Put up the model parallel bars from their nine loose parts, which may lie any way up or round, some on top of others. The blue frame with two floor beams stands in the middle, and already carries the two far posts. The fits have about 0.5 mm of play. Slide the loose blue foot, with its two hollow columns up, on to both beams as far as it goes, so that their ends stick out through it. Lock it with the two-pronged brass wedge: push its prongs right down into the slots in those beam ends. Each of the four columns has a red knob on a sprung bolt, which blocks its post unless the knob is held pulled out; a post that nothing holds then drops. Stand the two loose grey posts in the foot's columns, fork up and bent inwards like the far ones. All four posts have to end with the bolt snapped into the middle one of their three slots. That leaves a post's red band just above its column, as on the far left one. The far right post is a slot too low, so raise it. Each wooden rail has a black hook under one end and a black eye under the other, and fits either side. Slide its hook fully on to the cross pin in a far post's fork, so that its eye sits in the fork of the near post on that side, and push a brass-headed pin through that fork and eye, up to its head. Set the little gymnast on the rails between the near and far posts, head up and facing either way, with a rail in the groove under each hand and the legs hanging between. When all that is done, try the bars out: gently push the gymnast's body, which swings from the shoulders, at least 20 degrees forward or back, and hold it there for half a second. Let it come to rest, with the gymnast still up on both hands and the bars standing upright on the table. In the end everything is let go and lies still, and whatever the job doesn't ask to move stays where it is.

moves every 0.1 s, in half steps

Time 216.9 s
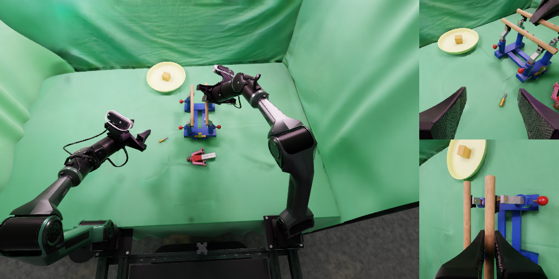C563 R499684389447578532583555502012 L443682355546550573584503445069

L520512469491516497500
L510502484496508496500
L504498496497504494500
L503496497
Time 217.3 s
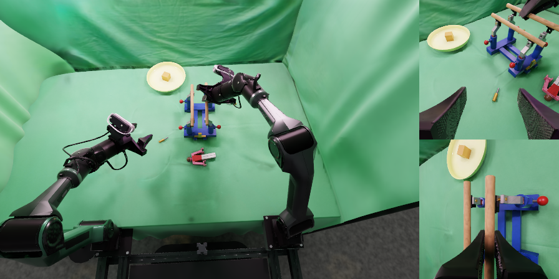C563 R499684389447578532583555502012 L444683353550551570581501441069

L503498497
hold
hold
hold
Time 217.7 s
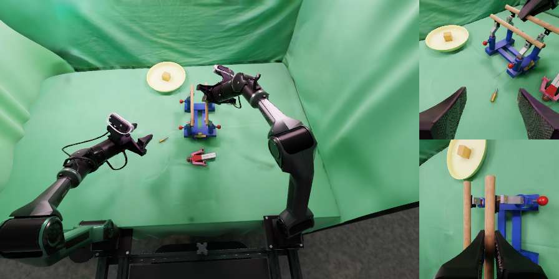C563 R499684389447578532583555502012 L445683352551551569580499441069

hold
hold
hold
R497502500
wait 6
R500506500
R500510500
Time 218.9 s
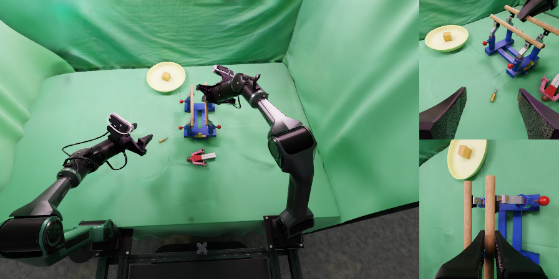C563 R499685389447578533583555503012 L445683352552551569580499441069

R500514500
R500516500
R499510499
R499506499
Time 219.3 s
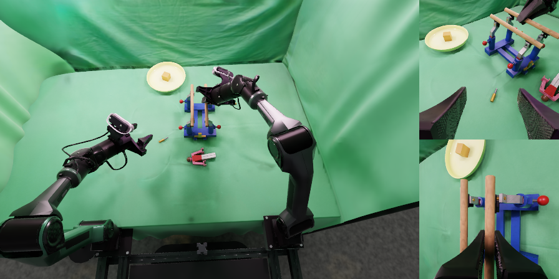C563 R499686389447579533584555503012 L445683352552551569580499441069

hold
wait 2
R497506500
R497510500
R499512501
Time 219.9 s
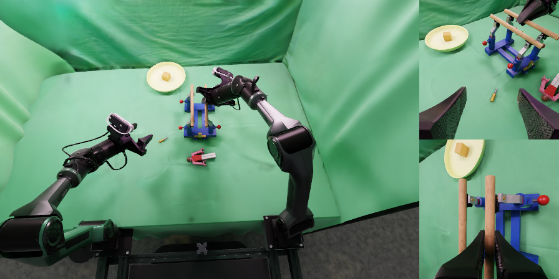C563 R499687389447578533584555503012 L445683352552551569580499441069

R500512503
R500508503
R500508500
R501508504
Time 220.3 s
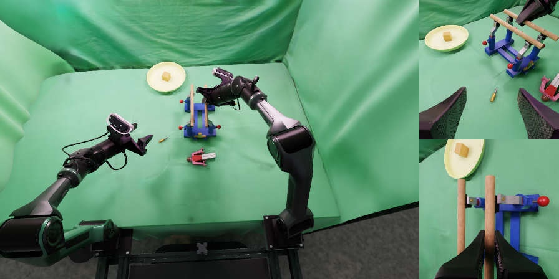C563 R499688390447578533583555503012 L445683352552551569580499441069

R500508508
R500506508
R500506508
R500506508
R500506508
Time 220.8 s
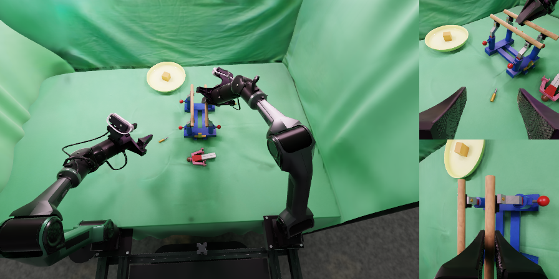C563 R499688390447578532583555503012 L445683352552551569580499441069

R500506508
R500506506
R501502504
hold
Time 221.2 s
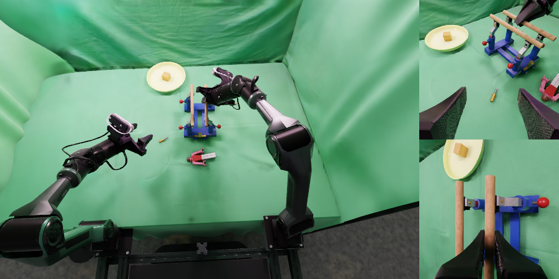C563 R499689391447578532583555503012 L445683352552551569580499441069

hold
R501500504
R500500511
R501500510
R500500506
hold
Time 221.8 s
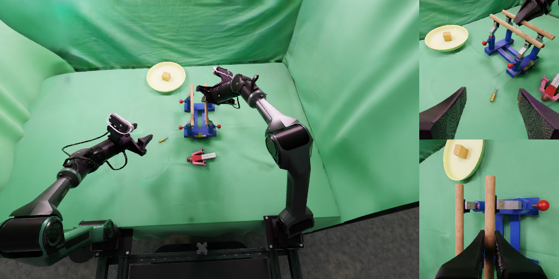C563 R499689392447578532583555503012 L445683352552551569580499441069

hold
hold
R501500501500500500522 L482494499507498510500
R501500501500500500522 L465490496516498518500
R501500501500500500516 L455514512523496537465
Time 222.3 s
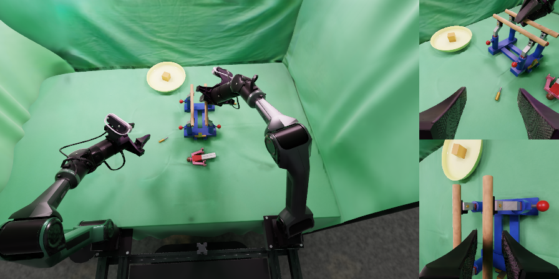C563 R498690392447579532583555502032 L441683353548551571581506441063

R501494499 L454538530526494551465
R506484494 L445564547516490564479
R510476490 L438582554506486568500
R521462481 L431584553488480569500
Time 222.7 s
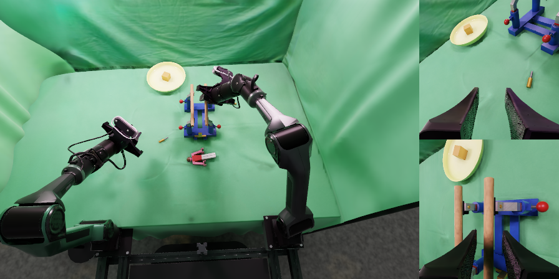C563 R499688392447578533583556503033 L432694359526558577575538446035

R531454474 L427576554476478569500
R538456462506508494500 L445560544459478555500
R541462450511516489500 L463554531447480543500
R568458446528526483537 L509536508435488523500
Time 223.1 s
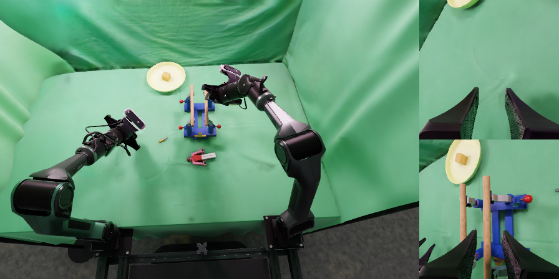C563 R506681387452578540585553500040 L423704367496577563566549443035

R593452446542534480537 L545524491429496509500
R613444457556530477522 L592514467428510491500
R624440471566526476500 L618506454429520481500
R619436479572510473500 L621504448440526475500
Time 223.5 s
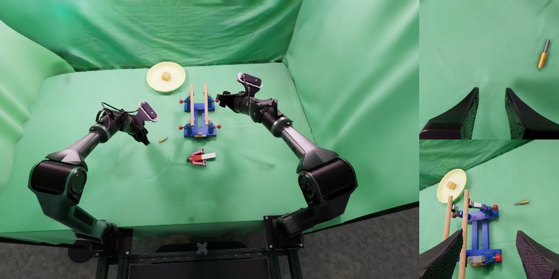C563 R524672380470566569591541500069 L436706364500595530563523426035

R612434484575500470500 L614500450450526473500
R585444482569482467500 L585508460466520480500
R562456477562472466500 L562514471477516486500
R529486462546456464500 L537510483489510492500
